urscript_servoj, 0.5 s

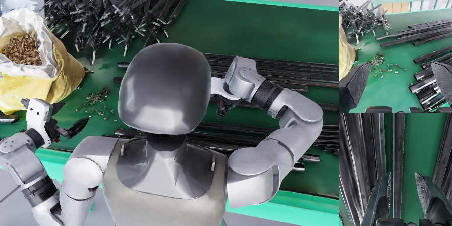R joints -79 -51 62 -8 7 58 77, 288 -90 78, 1 17 -98, 100 6 2, 31. L joints 16 19 74 -38 -21 44 -83, 166 282 148, 90 -35 -26, -37 -93 0, 82. Camera -199 -45 715, 58 12 -81, 19 -98 -1
servoj([-1.3718, -0.8818, 1.0805, -0.1434, 0.1264, 1.0059, 1.3400]) # right
rq_move(158) # right
servoj([0.2737, 0.3293, 1.2941, -0.6549, -0.3627, 0.7669, -1.4472]) # left
rq_move(0) # left

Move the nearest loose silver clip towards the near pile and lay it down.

servoj([-1.3729, -0.8830, 1.0797, -0.1434, 0.1274, 1.0076, 1.3406]) # right
servoj([0.2895, 0.3318, 1.2243, -0.7207, -0.3107, 0.8283, -1.3878]) # left
rq_move(120) # left
